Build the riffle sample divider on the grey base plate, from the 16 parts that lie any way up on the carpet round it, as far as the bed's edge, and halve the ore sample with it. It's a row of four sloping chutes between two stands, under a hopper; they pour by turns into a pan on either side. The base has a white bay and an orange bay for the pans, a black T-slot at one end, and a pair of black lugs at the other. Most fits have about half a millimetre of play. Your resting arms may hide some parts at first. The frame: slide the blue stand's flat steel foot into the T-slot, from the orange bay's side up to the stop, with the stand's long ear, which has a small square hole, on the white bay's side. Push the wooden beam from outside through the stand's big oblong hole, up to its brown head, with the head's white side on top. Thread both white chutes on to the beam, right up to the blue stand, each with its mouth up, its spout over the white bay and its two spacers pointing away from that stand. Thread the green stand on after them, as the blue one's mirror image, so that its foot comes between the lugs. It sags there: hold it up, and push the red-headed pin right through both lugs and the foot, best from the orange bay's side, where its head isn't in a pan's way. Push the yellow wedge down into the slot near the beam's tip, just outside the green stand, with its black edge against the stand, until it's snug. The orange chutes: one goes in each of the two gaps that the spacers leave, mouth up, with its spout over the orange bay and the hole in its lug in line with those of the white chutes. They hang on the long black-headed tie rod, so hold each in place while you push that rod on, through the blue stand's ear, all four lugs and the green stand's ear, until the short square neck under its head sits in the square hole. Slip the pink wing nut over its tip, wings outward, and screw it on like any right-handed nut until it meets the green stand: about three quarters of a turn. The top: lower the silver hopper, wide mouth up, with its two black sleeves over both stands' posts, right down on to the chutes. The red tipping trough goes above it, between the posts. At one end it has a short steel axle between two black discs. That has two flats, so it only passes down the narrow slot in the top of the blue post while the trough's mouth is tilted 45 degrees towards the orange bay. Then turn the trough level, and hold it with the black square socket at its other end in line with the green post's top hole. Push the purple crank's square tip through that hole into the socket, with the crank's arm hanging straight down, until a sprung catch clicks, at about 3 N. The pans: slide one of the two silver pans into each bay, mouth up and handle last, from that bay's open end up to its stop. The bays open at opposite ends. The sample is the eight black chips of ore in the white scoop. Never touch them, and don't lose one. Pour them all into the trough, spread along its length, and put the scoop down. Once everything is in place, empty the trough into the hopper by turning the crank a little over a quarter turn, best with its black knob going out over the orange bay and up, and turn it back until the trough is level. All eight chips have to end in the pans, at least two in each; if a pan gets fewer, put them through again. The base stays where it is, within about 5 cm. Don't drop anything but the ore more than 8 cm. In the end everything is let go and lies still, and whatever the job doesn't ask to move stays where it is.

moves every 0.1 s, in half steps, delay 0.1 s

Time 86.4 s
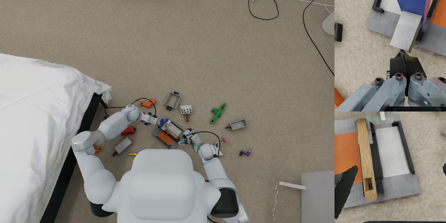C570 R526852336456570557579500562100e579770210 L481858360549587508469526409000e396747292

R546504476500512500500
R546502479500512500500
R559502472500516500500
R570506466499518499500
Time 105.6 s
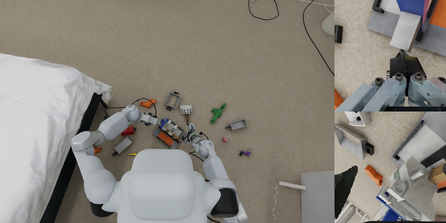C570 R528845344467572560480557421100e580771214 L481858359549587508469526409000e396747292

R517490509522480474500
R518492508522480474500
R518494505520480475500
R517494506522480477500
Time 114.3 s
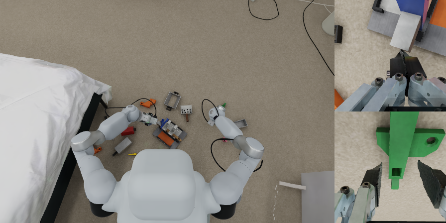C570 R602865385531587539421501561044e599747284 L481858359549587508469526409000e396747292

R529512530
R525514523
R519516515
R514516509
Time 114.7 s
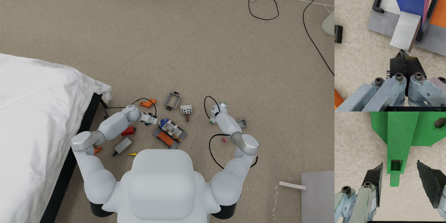C570 R606868390531586540421501561044e594748288 L481858359549587508469526409000e396747292

R510516504
R507514504
R504510504
R504510504
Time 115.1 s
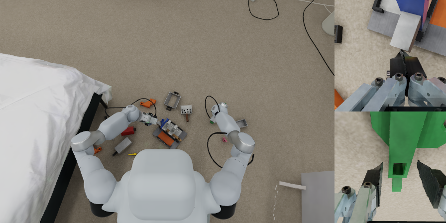C570 R607870391531586539421501561044e590749291 L481858359549587508469526409000e396747292

R506510506
R507512504
R504506502
hold
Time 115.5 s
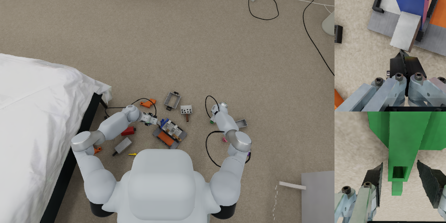C570 R608872392531586539421501561044e588750292 L481858359549587508469526409000e396747292

hold
hold
R500500500500500500470
R500500500500500500470
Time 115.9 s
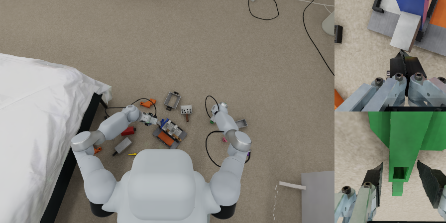C570 R608872392532586539421501561035e588750292 L481858359549587508469526409000e396747292

R500500500500500500478
R500500500500500500488
R500500500500500500488
R500500500500500500488
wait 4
R500482500
R500466500
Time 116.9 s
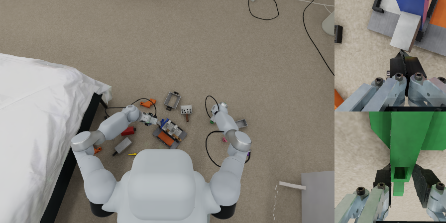C570 R608871392532586539421502561026e590749291 L481858359549587508469526409000e396747292

R497446503
R493434507
R490454510
R488482508
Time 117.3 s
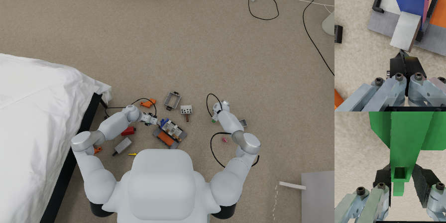C570 R609861392532586539421502561026e597746289 L481858359549587508469526409000e396747292

R493500501
R497500500
hold
R488492490500510514490
R476486481498520527490
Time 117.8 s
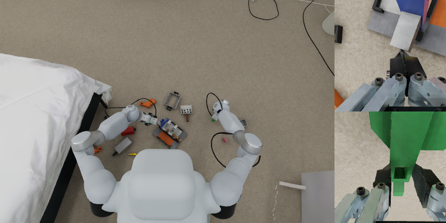C570 R607861391529588538422498563026e599744287 L481858359549587508469526409000e396747292

R477480478496522531490
R474478478496522531490
R472478477496522531490
R469480477498520532490
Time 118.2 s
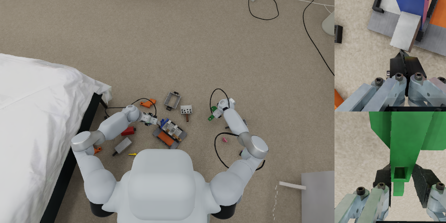C570 R601857386514594531436484576026e604743283 L481858359549587508469526409000e396747292

R465482472498520532490
R466484467496522531490
R454486461498522530490
R449488455498520530490
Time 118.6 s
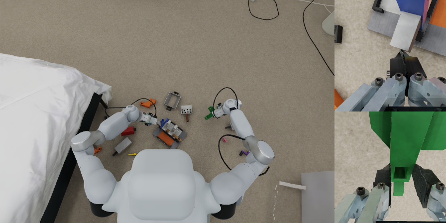C570 R593853379497596529455473585026e608743277 L481858359549587508469526409000e396747292

R465494469497510517490
R468496469498510513490
R453496462499514520490
R445500450498512521490
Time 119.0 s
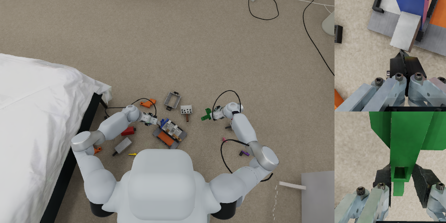C570 R584853372485595528468469589026e612743270 L481858359549587508469526409000e396747292

R446500452497512520490
R445498453498512518490
R445498450498512518490e507514452
R461500465498508513490e502512465
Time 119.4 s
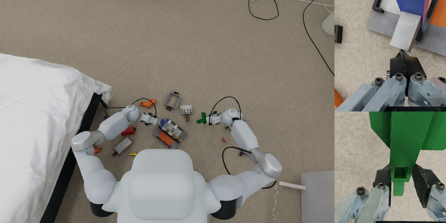C570 R573853362475593528481467592026e614744262 L481858359549587508469526409000e396747292

R460500466500508514490
R452496461500512517490
R445502448497512520490
R461500465498508513490
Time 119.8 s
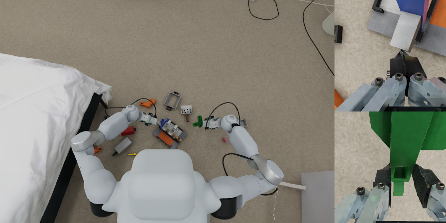C570 R564853354466590529492466594026e615746255 L481858359549587508469526409000e396747292

R466500467498508513490
R452496461500512517490
R445502448498512518490
R460500461498508513490
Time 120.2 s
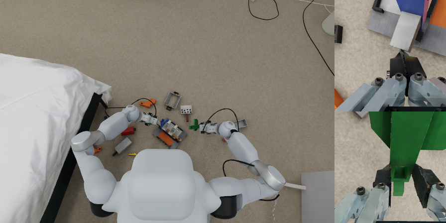C570 R554853346459586531503467594026e616747248 L481858359549587508469526409000e396747292

R464500465498510513490
R453498462498514518490
R446504449495512521490
R446506449497516525490
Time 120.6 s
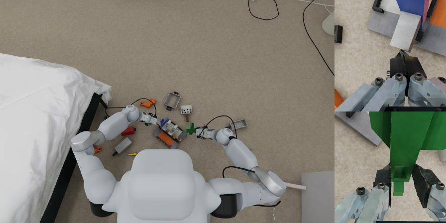C570 R546853338452581533515470594026e616748241 L481858359549587508469526409000e396747292

R443506452498520530490e482522443
R466510464498512518490e484518460
R472510471497514520490
R469506479498520527490
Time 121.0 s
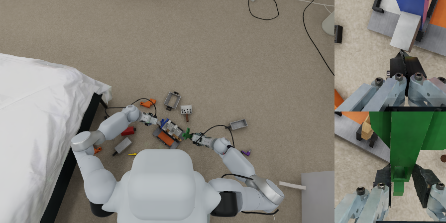C570 R537853332443572539531475592026e613751233 L481858359549587508469526409000e396747292

R467522465494522531490
R474526467494522531490
R491518481497514517490
R493516484497512514490
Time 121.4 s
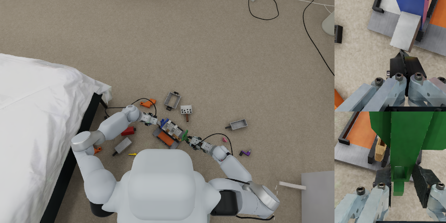C570 R531857326435562544546486588026e608755227 L481858359549587508469526409000e396747292

R488510490498514518490
R488518481495514518490
R496514487498508510490
R499510493498506507490
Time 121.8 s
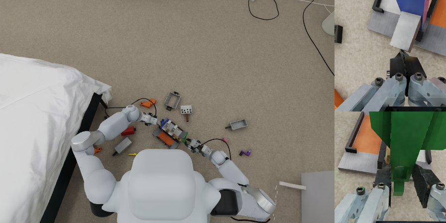C570 R528858324432554549554492584026e605757224 L481858359549587508469526409000e396747292

R494508494498508510490
R492510488498510513490
R493512487498510513490
R495512489497508511490
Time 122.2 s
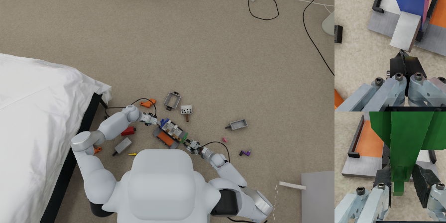C570 R526859323431549553560498580026e603759222 L481858359549587508469526409000e396747292

R496508493498506507490
R499506496
hold
hold
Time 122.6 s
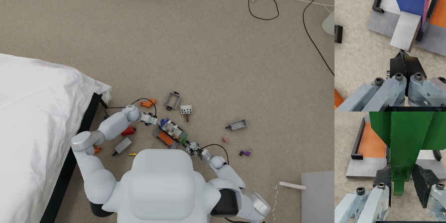C570 R525860322430547554562500579026e601761221 L481858359549587508469526409000e396747292

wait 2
R496502504 L504500499
R491502508 L507502499
R488500511 L506500497
R487498512 L506500497
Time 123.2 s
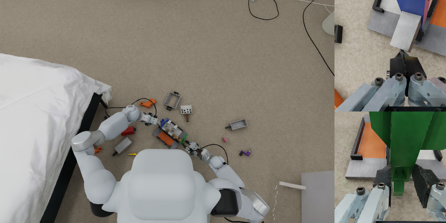C570 R524861323431547555562500578026e600761221 L481858359549587508469526408000e396747292

R487496510499500499490 L506500497
R486494508 L506500497
R484490509499500499490 L504500496
R484490509497500497490 L504500496
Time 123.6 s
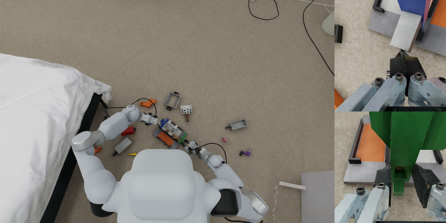C570 R523861324432549554563501578026e600762222 L481858359549587508469526408000e396747292

R483490511 L506500497
R483492514 L504500496
R483494514 L503498497
R483494514 L504498499
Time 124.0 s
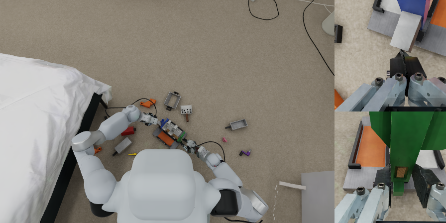C570 R520860326432550554563501578026e599762223 L481858359549587508469526408000e396747292

R483496514
R483496514
R486496511
R487498510
